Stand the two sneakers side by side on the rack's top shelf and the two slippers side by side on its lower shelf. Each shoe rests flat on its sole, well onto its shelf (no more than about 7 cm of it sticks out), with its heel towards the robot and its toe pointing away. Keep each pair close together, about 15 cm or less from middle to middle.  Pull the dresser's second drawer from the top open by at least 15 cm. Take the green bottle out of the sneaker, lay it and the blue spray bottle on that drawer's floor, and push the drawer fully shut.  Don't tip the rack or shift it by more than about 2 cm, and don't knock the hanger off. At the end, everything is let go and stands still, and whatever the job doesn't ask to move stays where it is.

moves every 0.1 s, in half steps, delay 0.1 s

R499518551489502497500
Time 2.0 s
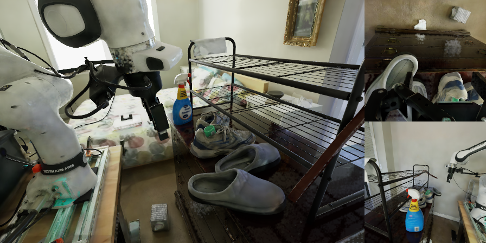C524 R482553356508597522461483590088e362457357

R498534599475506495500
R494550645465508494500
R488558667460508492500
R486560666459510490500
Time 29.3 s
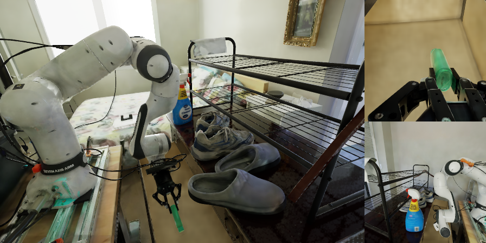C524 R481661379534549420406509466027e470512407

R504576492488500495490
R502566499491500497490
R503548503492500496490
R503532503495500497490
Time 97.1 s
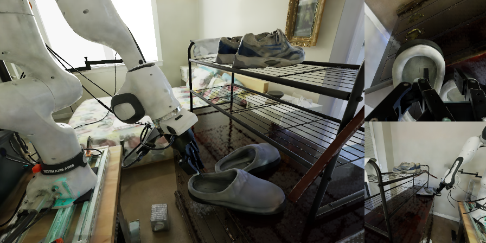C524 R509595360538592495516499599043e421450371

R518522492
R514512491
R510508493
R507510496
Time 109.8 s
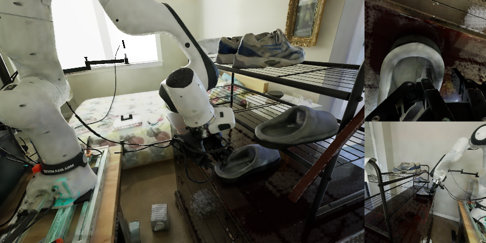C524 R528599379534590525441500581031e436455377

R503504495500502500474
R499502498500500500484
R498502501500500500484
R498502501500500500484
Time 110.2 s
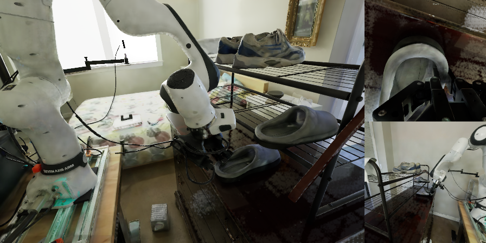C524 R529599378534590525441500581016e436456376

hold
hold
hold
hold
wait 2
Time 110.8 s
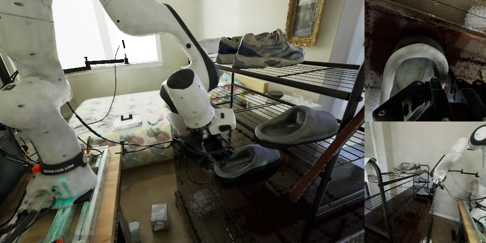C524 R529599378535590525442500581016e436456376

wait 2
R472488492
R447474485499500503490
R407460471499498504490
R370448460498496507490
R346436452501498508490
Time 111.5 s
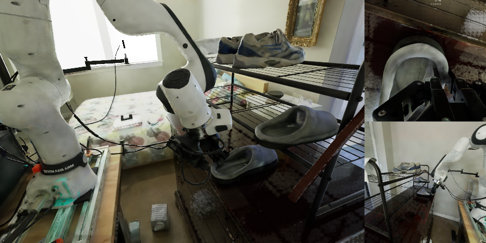C524 R524599376533591524441500581016e432454375

R339424455502498506490
R337416462504500505490
R339412469505500503490
R370386495507504502490
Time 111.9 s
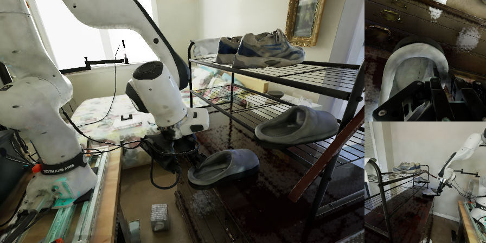C524 R504594366527594521439500579016e414449370

R400362517508508499490
R440330542505514496490
R465310553503518495490
R476304556501522496490
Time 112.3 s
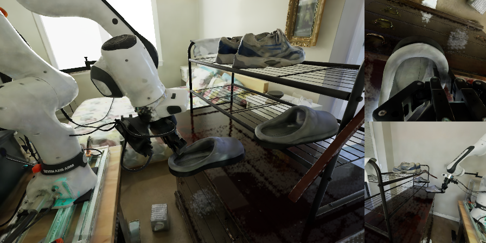C524 R493577368526594524441495581016e386448372

R477304553499524498490
R478360530497520499490
R480414510496514501490
R479464494495510504490
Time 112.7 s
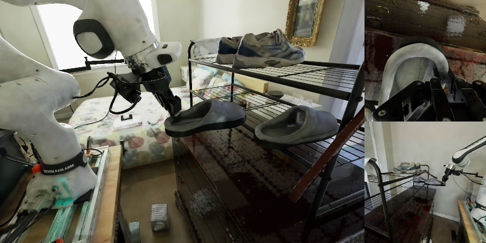C524 R493553377530592524447496585016e362455380

R482490489495508506490
R486496488495508506490
R486496490497506505490
R489494491497506505490
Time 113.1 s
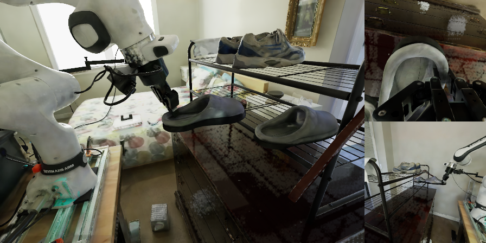C524 R491551377530593522449496586016e359458382

R492492496
R495490497
R498490501
R500492500
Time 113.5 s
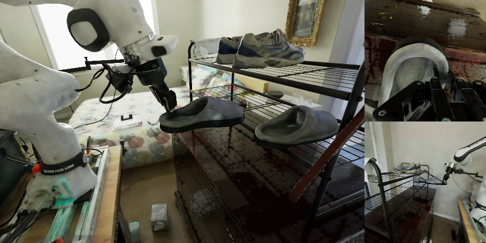C524 R490550376529594521451496587016e358458382

hold
hold
hold
hold
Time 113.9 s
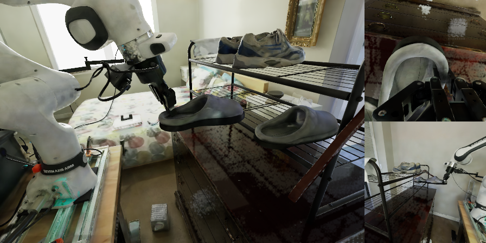C524 R490549376529593521451496587016e358458382

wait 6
R547510516501500496490
R593516533502502493490
R634524552503502489490
R659534569507504489490
R670540578508504491490
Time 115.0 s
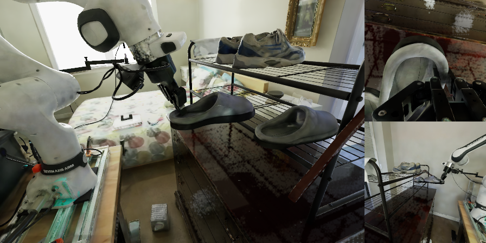C524 R500550378534592519451500587016e367454380

R672542579510506491490
R665540575508506493490
R655538572508506493490
R638534565507504496490
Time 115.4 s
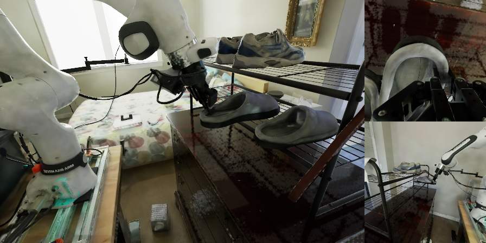C524 R522554386537591520453500588016e392447376

R624528561506504498490
R607526552
R594524545500502500490
R570526536
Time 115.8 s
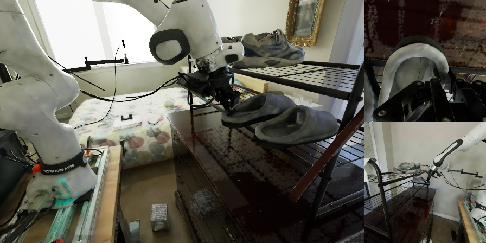C524 R539558392537590521454498589016e411448375

R549526528
R528520523
R514510519
R505502517
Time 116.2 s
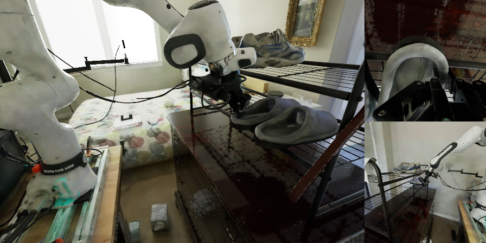C524 R546562394537591521454498589016e420449374

R501504516
R499504515499500498517
R499504515499500498517
R498504513499500498517
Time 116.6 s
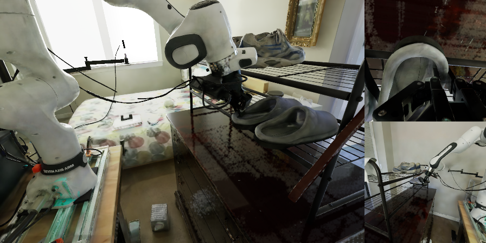C524 R547562395537590521454498589020e421450374

R498504507500500500508
R496506501
R497504497
R497504497
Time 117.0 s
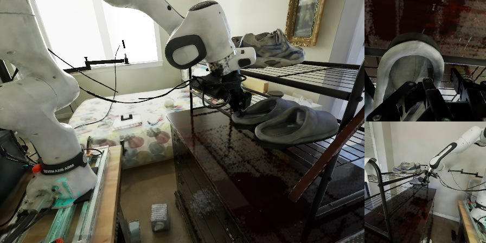C524 R547562397537590521454498589032e421450374

R497502499
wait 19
R491482497
R486464494
R457444482500500500510
R433426473500500500510
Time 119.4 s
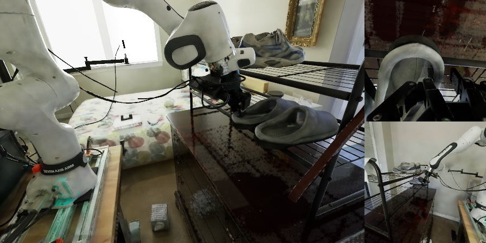C524 R546561396537590521454498589033e419449374

R395416460502500499526
R368414454501500497519
R348414452503500497535
R338416453503498495525
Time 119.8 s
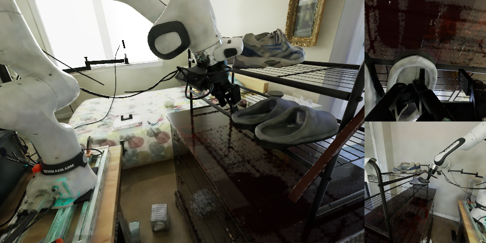C524 R534554391536591519455498589059e404447375

R379434469503496495516
R424450484505494494506
R464466499505494494500
R492478507507494496500
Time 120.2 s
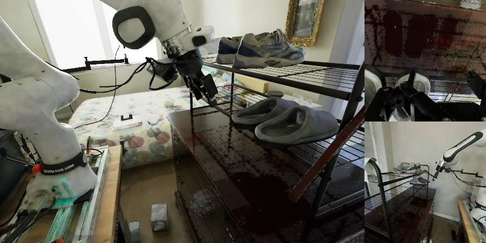C524 R516547385537591518457500590080e383448378

R503482510507494496500
R509482510508494498500
R509480508505494496500
R509482508503494497500
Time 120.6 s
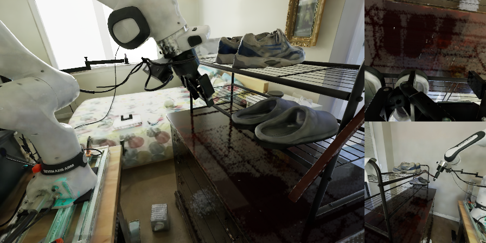C524 R515546385537591519456499590080e380449378

R507484508
R504490507
R501496504
hold
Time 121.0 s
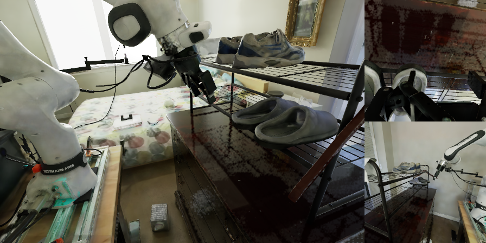C524 R516544386538590521454499589080e380449378

hold
hold
hold
hold
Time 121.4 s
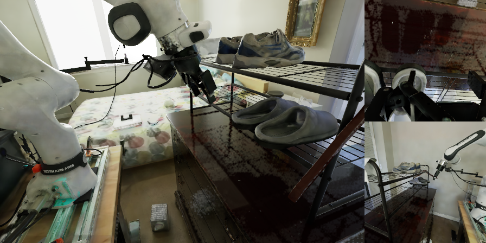C524 R516544386538590521454498589080e380449377

hold
hold
hold
hold
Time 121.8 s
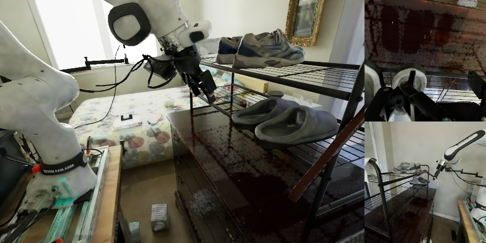C524 R516544386538590521454498589080e380449377

hold
hold
hold
hold
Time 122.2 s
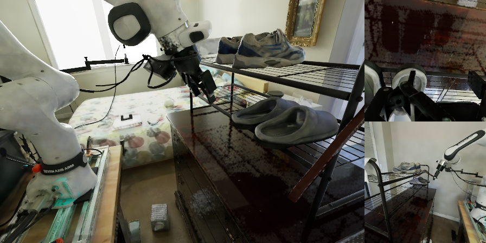C524 R516544386538590521454498589080e380449377

done
